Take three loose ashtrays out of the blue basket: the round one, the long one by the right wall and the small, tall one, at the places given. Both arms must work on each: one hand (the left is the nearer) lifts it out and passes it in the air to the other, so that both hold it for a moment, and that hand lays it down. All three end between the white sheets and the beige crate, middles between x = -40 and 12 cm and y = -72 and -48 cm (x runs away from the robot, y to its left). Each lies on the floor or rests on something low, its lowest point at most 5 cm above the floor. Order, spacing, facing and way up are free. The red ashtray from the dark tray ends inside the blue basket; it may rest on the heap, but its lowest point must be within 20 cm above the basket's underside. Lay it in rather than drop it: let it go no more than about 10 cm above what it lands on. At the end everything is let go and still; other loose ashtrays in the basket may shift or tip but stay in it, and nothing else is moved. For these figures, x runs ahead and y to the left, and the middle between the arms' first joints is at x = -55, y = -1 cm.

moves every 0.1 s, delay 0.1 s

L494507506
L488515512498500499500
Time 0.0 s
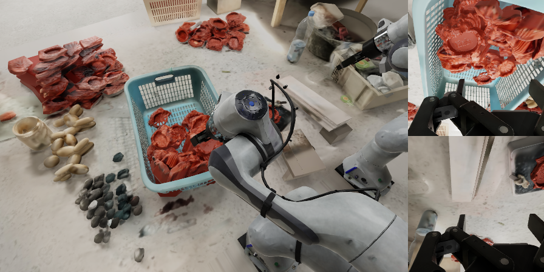C555 R655665455474589539415498448088e721618322 L501665360476589540416501446088e591617241

L477527523497499498500
L468538532496499497500
L460546540494499497495
L456551545493499496495
L454551548492499496494
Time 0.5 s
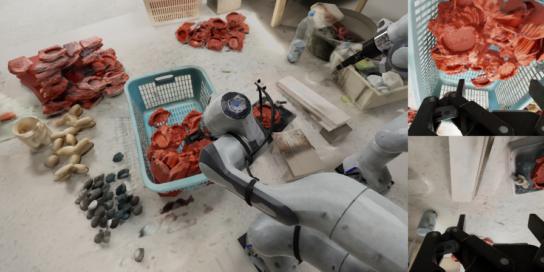C555 R655665455474589539415498448088e721618322 L494675367477590538417502445086e584607250

L453550550492500496500
L453549551493500496500
L453549551493500496500
L453549551494500496500
L453549552494499496500
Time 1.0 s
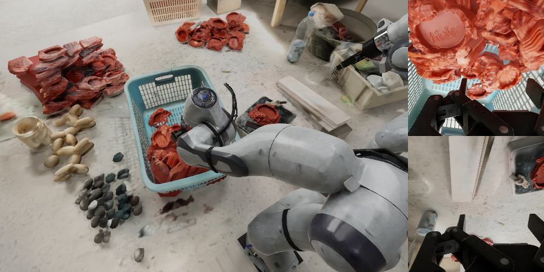C555 R655665455474589539415498448088e721618322 L479694381480593530418500443082e564593278

L455547551495499497500
L456546550495499497500
L462540544496500498500
L466533538497500498500
L476520527
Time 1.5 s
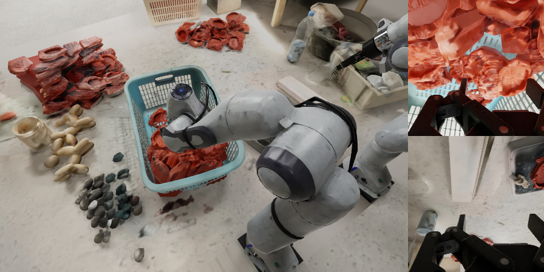C555 R655665455474589539415498448088e721618322 L466711396484596523419500442082e548593305

L485509517
L492501510
L497496506
L498495505
L499496504
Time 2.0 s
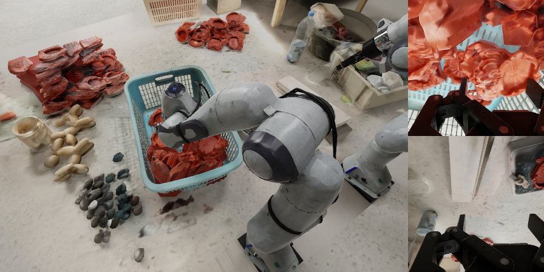C555 R655665455474589539415498448088e721618322 L461715400484596521419499442082e543596314

L499497504
L500499502
hold
hold
hold
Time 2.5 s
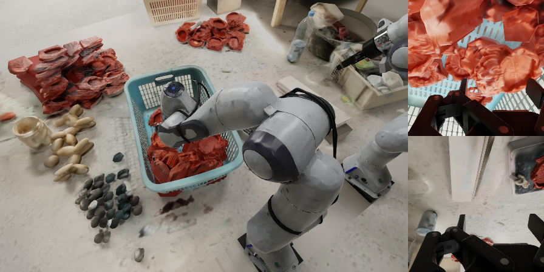C555 R655665455474589539415498448088e721618322 L461714401484596522418500442082e543596314

hold
L500508501
L499516503
L497528505
L495538508499500501500
L493539510
L493536511
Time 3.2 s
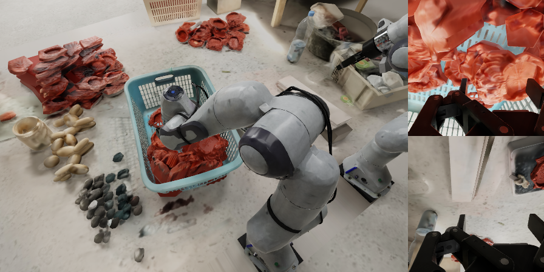C555 R655665455474589539415498448088e721618322 L461719401485597522418501442082e542597316

L494524510
L495513508
L496504506
L497500504
L498500502
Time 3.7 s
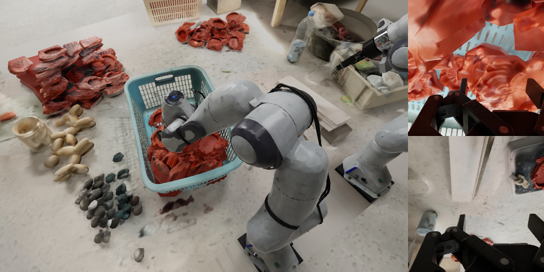C555 R655665455474589539415498448088e721618322 L460728403484597521418499442082e538601324

hold
L499502499500499500460
L500502499499499500460
L500502500499500500460
L501502500499500500460
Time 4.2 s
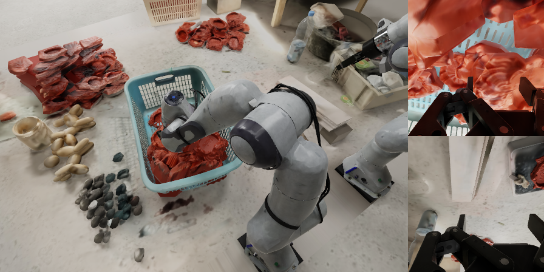C555 R655665455474589539415498448088e721618322 L459728404484596521419499442066e538601323

L501501500499500500460
L501501500499500500460
L501501500499500500460
hold
hold
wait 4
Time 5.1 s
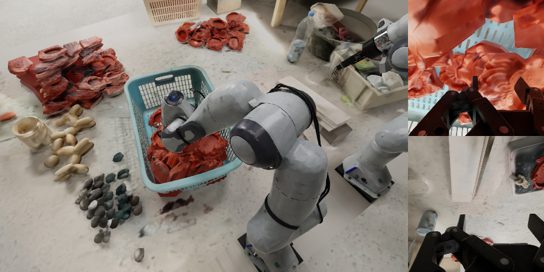C555 R655665455474589539415498448088e721618322 L459728404484596521418499442054e538601324

hold
hold
hold
L500501499
L500501498
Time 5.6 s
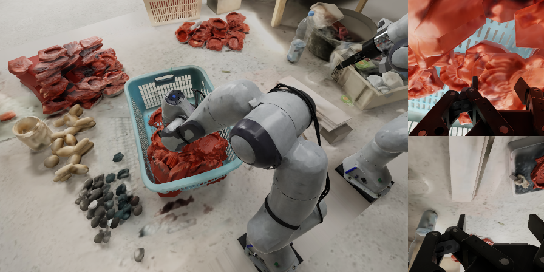C555 R655665455474589539415498448088e721617323 L459728404484596521418499442054e538601324

L500501498
L500501498
L500501498
L500501498
L500501498
L500501498
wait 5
R492500500497502500500 L500496499
R484500499494505499500 L500492499
R473500499490508499500 L501480501
R463499498487509499500 L503469503
R454498499484511499500 L508452506
R449497500481512499500 L512435510503500501490
R442497501479513499500 L523423513505503502490
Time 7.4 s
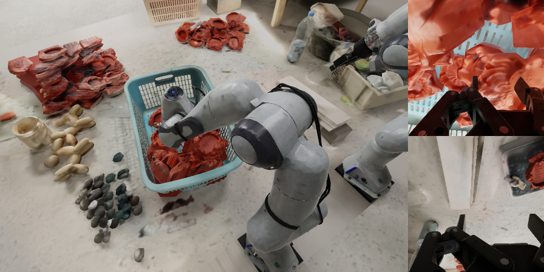C555 R647666453479592532410494457088e717611328 L460725404485597517418497442054e539600322

R437497501477514499500 L533418514506507502490
R434498500477515499500 L549423514507514502490
R432498499477516498500 L562430513507520502490
R432498498477515499500 L575438513507526503490
R432497496478515499500 L582444512508531503490
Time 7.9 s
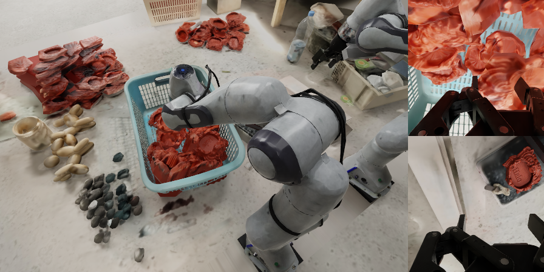C555 R627667452485598512403488477088e704598346 L472704410486597521412498453054e547595311

R433496495479514499500 L586447511508534504490
R434495493480514499500 L587449510508535504490
R434495491480513499500 L588454511509535503490
R434495490480513500500 L589459511509535503490
R434495490481513500500 L591466512510536502490
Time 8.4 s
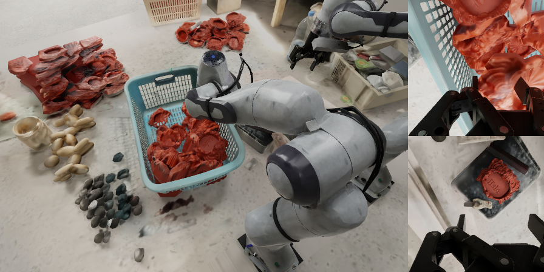C555 R605667449488599492401488496088e691592364 L502691417493596528400495492054e555591298

R434495490481513500500 L592472513510536501490
R438495490482512499500 L593476513510536501490
R441494490483511499500 L592477514510536501490
R447494491485510499500 L588477515510535501490
R451494492486509500500 L585476515511535501490
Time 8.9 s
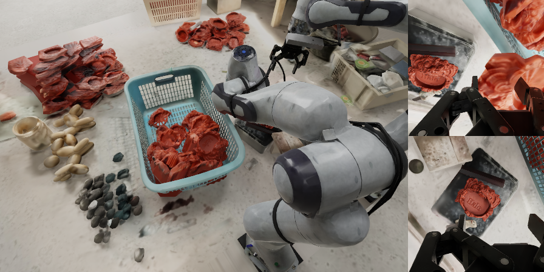C555 R584668445487596475401490513088e679592380 L535688423504595532407492536054e558591292

R457493492487508500500 L572476513510530501490
R461493492488507500500 L561476512510525500490
R472493494491505500500 L539477510509516499490
R481493495493503500500 L522477509508509498490
R488492496495502501500 L510478508508504498490
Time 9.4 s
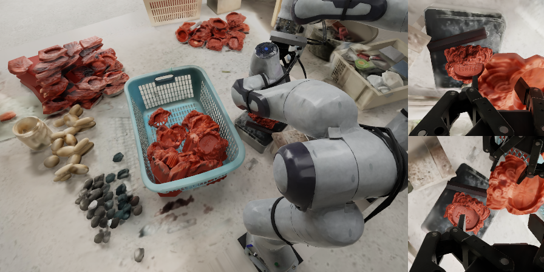C555 R572668444486593466403493522088e672594389 L557687427513594532423489563054e558591292

R492492495496502501500 L506479507507503498490
R494492495497502501500 L506479507507502498490
R494492495497502501500 L506480507507502498490
R495494496 L505482504506501498490
R496496497 L503487500504501498490
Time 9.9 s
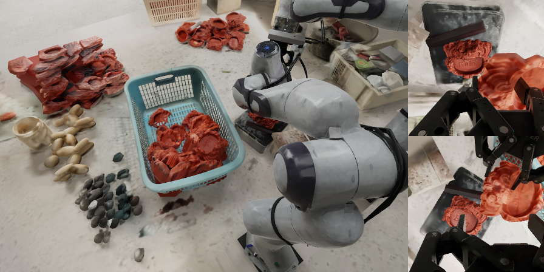C555 R570667443485592464403493523088e671595390 L558685428514593535425487564054e558591292

R498499499 L501492498
L499497497
L499501496
L500504496
L500504497
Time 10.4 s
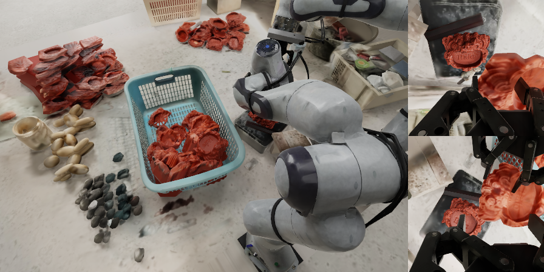C555 R570666442484592463403493524088e671595390 L559681429516591538425486564054e558591290

L500503498
L500501500
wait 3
R499508497
R497515494
R495527489500501499500
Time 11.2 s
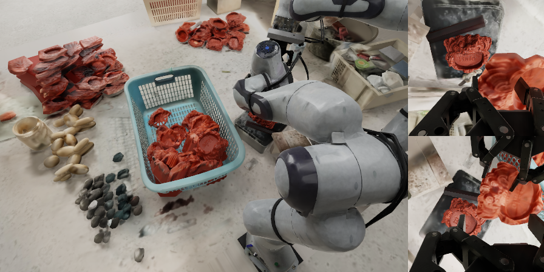C555 R569666442485592463403493524088e671595391 L559682428516591538425486565054e558591290

R493538486
R494540486
R495537487500502499500
R498525491
R500514495
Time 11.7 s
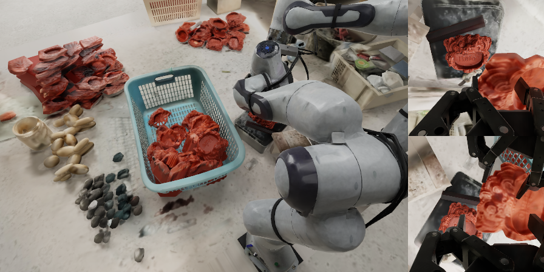C555 R567677438486591462403496524088e669596391 L559682428516591538425486565054e558591290

R501507498
R501504499
R502503499
R502503499
R503502498501500501460
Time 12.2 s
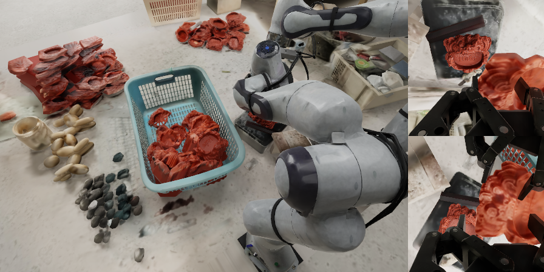C555 R566680438486591462403496525088e669596391 L559682429516591538425486565054e558591290

R503500498501500501460
R503498498501500501460
R503497498501500501460
R502498499501499500460
R502498499500499500460
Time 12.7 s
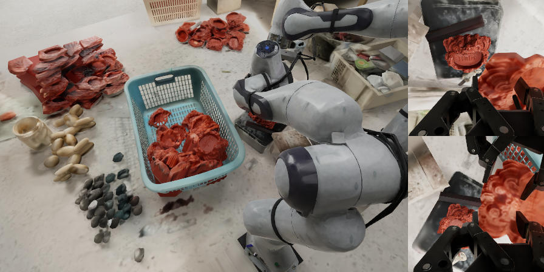C555 R566681437485591463404495527054e669595391 L559682429516591538425486565054e558591290

R502498499500499500460
R502499499
R502499499
R502499499
R502499499
R501499499
R501499499
hold
L500501500500499500524
L500501500500499500524
L500501500500499500524
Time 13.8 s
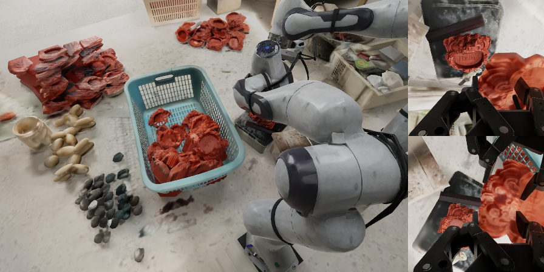C555 R567680437485592463404495526054e670595390 L559682429516591538425486565056e558591290

L500501500500500500519
R499500502 L500501500500500501507
R499501504
R499502504
R499502504
R499502503
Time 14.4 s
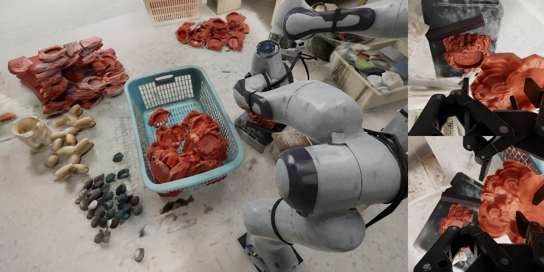C555 R567680436485592463403495525054e670595390 L559682429516591538424486564078e558591290

R498502503
R498501502
R497501502
R497501502
R497501502 L498501500
R497501502 L497494497
R497501502 L495487494
R513503506500496500490 L492476489499498500500
R529505511499491499490 L488466483499497500500
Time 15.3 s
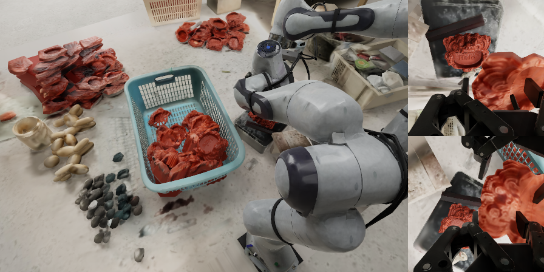C555 R568680437485592463403495525054e670595390 L560681429515591538425486564078e558591289

R556508518498483498490 L480467479497490499492
R579512523498476497490 L472473478496483499492
R596515528498471496490 L463486478494473498482
R604516528498469496490 L458497481493466498489
R607515526498468496490 L453506482492460498480
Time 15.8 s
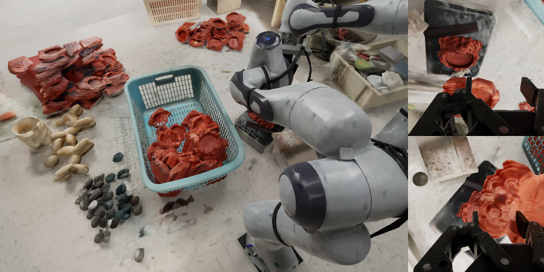C555 R588684446495590457400497504054e672595392 L551673425509592538413489548065e559591283

R608513523499467496490 L451512483491457498490
R608512522499467496490 L450515483490456497485
R608511521499467496490 L448517485490455497494
R608510520498467496490 L447518487490455497493
R608509520498467495490 L447518491489454496500
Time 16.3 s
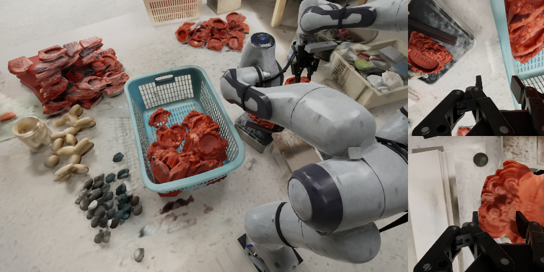C555 R622691458513589456405499470054e676595395 L534676419494595531400494499045e563591284

R608509520497467495490 L447517493489454496500
R607508520497467495490 L447517495490454496500
R606509520497467496490 L446517496491454495500
R605509522498466496490 L446517496492454494500
R602513522498468497490 L446516496493454492500
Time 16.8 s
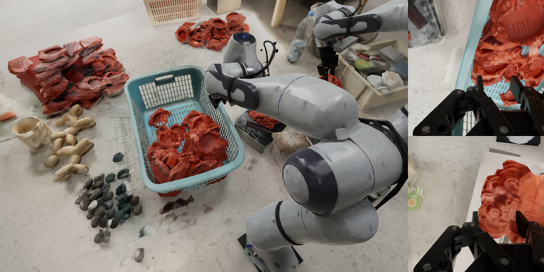C555 R663698472535586462425501434054e680595396 L514684413485598513422497438042e561591294

R598517521498469497490 L446515495495454491500
R586530519498475497490 L446515495496454491500
R575542518498479497490 L446515495497454490500
R556558514498485497490 L450516495498454489500
R541571513498489497490 L453517496499455488500
